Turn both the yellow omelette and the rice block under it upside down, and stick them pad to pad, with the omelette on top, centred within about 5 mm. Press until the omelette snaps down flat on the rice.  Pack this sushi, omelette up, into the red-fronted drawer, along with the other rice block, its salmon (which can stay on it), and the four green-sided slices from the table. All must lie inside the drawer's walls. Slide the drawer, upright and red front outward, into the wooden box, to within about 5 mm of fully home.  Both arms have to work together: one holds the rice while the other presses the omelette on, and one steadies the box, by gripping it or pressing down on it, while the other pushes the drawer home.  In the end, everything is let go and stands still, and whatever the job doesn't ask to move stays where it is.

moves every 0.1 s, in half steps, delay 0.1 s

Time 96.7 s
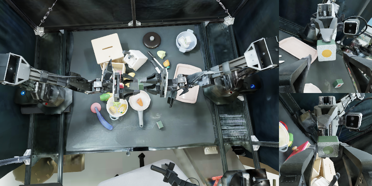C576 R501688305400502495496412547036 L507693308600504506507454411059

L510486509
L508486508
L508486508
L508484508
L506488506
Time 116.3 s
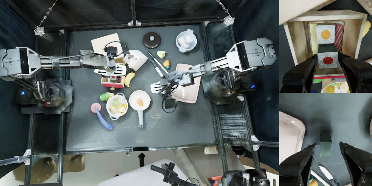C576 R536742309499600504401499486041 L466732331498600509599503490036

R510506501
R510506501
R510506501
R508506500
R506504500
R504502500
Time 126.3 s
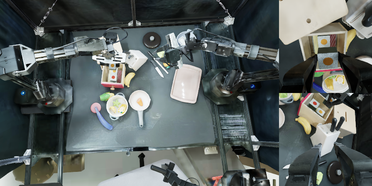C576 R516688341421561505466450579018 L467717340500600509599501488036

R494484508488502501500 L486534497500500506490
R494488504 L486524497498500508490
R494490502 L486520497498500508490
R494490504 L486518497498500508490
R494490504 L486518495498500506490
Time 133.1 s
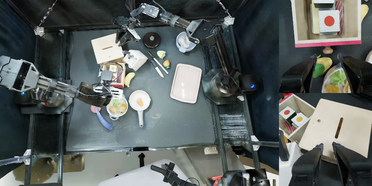C576 R470713368439564453439499579015 L463733315501588548599504490039

L503530510
L503534514
L503530514
L503524512
L502514508
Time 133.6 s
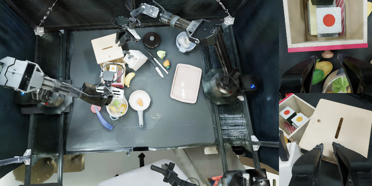C576 R470713368439564453439499579015 L464738317502588548599504489039

L502506506
L500502504
hold
L500502504
hold
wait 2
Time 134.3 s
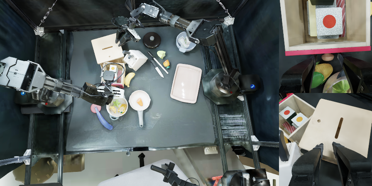C576 R470713368439564453439499579015 L464740318502588548599504490039

hold
L500500500500500500461
L500498500500500500461
L500498500500500500476
L500498500500500500478
L500500500500500500478
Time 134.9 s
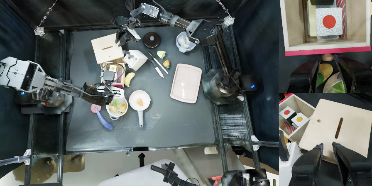C576 R470712368439564453439499579015 L464740318501588548599504490023

L500498500500500500478
L496494502496496500490
L492490504492492500490
L492488508492486500490
L495488510492484500490
L503488510494484498490
L513488511496482498490
L517488513496482496490
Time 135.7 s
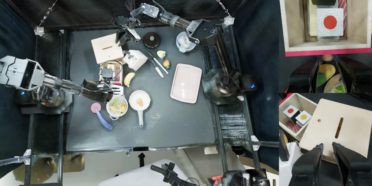C576 R470712368439564453439499579015 L461740318497590544600505497023

L517490515498480498490
L517492515498480498490
L517492515498480498490
L515494517498480498490
L515494517498480496490
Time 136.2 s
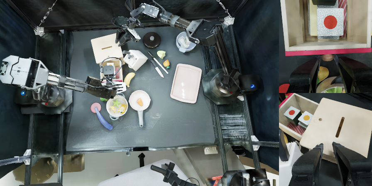C576 R470712368439564453439499579015 L464739320492590542599505509023

R498518498 L513494521500482496490
R494536498 L513494523500484498490
R492546496 L513494525500488498490
R492560492 L513494525500490498490
R499556490496500494500 L513492517500492498490
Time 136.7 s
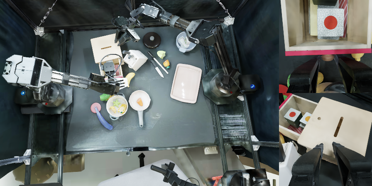C576 R469713369437563455439496579015 L465739324488591540598505519023

R501544488496498494500 L512492509
R503534490496498494500 L510492505
R504532492496498496500 L508494502
R502530492 L510494503
R502530492496500496500 L508494502
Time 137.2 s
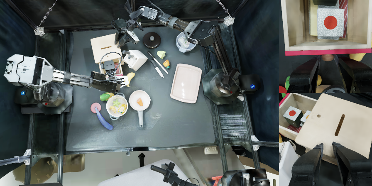C576 R468716369437563455439496579015 L465739326486591540597505523023

R504530492496500494500 L506496500
R504528494496500494500 L504496498
R504528494498498494500 L504496500
R504524494 L504498500
R504526492
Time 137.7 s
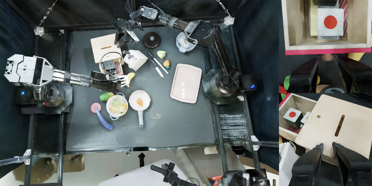C576 R468716369437563454439496579015 L466738326486591540597504524023

R504526496
R504526494
R504526494
R504526494
R504526494
R504526496
R504526494
R504526494 L498500506
R504526494 L493502514500500498490
R504526494 L491504524
R504526494 L486504531
R504526494 L480504541
R504526494 L477502545
R502526494 L475500545502496500514
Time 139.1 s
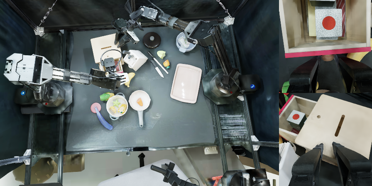C576 R468716369437562454439496579015 L466739329488591540597503523024

R502526494 L476502541502496500509
R502526494 L474502539500496502506
R502526494 L472504538
R502526494 L469504552510494505500
R504526494 L468504560522492507500
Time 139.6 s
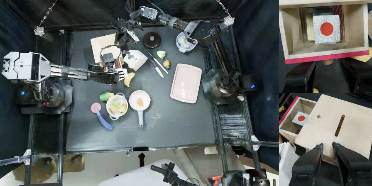C576 R468716369437562454439496579015 L465738337490591541598501521032

R504526494498498494500 L469504554529492510500
R504526494 L467508550531494514500
R502524492 L469508550531494514509
R504526492500498494500 L467508554529492514509
R505526490500498494500 L468510542521492511505
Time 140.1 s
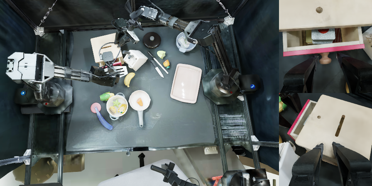C576 R468716369436562454439496579015 L464737346487580559598500522037

R504526492500498494500 L470510528515494511500
R503524490500498494500 L473510524514494509500
R505526490498498494500 L471512522516494509500
R505526490500498494500 L473512516510494509500
R505526490500498494500 L471512514510494509500
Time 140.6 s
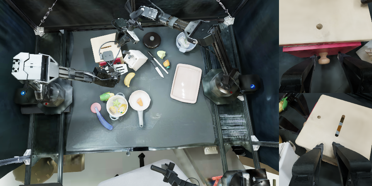C576 R468716369436562454439496579015 L463736352484571569597500522039

R503524490500498494500 L473510518512494509500
R503524490500498494500 L473512516510494509500
R504524492 L473512512506494508500
R504526492500498494500 L475512509504496506500
R503524490500498494500 L475512509502494504500
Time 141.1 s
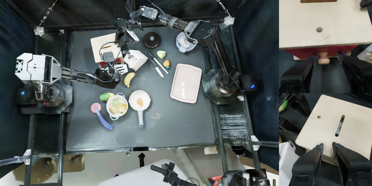C576 R468716369436562454439496579015 L463736354483567573597500522040

R504524492 L475510509502494504500
R504524492 L475510509500494506500
R505526490500498494500 L480510507500494504500
R504524492 L484506503
R503524490500498494500 L488504499
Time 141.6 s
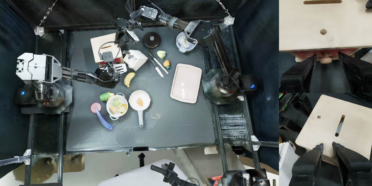C576 R468716369436562454439496579015 L460737355481566573597502524040

R503524490500498494500 L494502498
R505526490500498494500
R504526492500498494500
R503524490500498494500
R505526490498498494500
R505510490500498494500 L505500484
R505494490500498494500 L508500466
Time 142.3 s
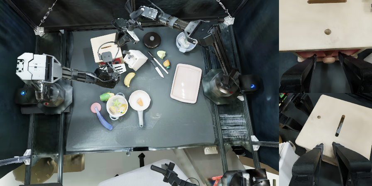C576 R468716369436562454439497579015 L459737355479566573597502526040

R508472492500498494500 L517494445504502502500
R510448495 L528486428510506503500
R520434501 L535476420516506503500
R529420512 L535470422522506505500
R533426518504500506500 L530472440520504503500
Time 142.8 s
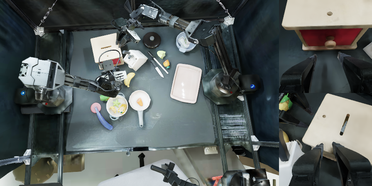C576 R470715367441565452438501579015 L460735346476561576596504527040

R535446524 L525476451516504503500
R525462523 L520484469508504498500
R513470517 L517490481
R507474510 L517494489
R505474510 L517496489
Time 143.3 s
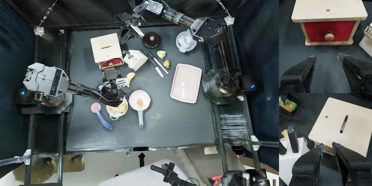C576 R475708369441565452438500578015 L461731339474551582596505528040

R505474510 L517496489
R503474510 L517496489
R504480508 L513496491
R504488506 L508498492
R502494504 L504500496
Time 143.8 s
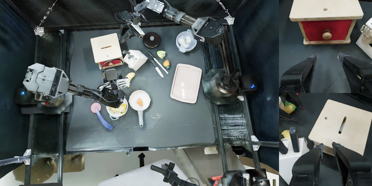C576 R475705370439564453438499578015 L463731338476552582596503526040

hold
hold
hold
hold
hold
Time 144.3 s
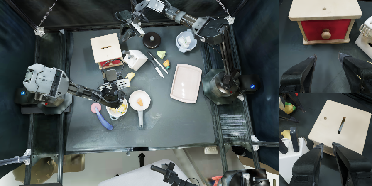C576 R475705370439564453438498579015 L464731338476552582597503526040

hold
hold
hold
hold
hold
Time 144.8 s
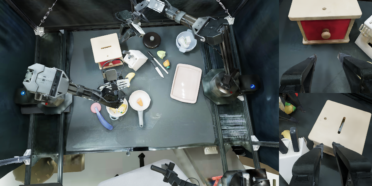C576 R475705370439564453438498579015 L464731338477552582597503526040

hold
hold
hold
hold
hold
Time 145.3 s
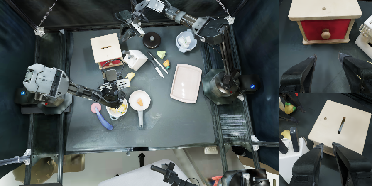C576 R475705370439564453438498579015 L464731338477552582597503526040

done
